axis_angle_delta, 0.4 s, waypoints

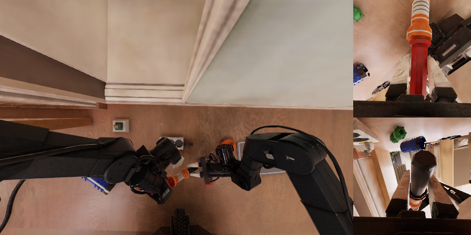R 94 -54 118, -20 91 -35, -97 -14 19, 24. L 107 55 246, -67 -21 -71, -45 -65 61, 24. Camera 357 7 605, -3 0 -100, -1 -100 0

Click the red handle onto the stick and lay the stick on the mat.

right position: 0.0 0.1 0.2; rotation: 0.65 -0.75 -0.10 0.6; gripper: 0.0
left position: 0.0 -0.4 -0.5; rotation: -0.47 -0.77 -0.43 0.9; gripper: 0.0
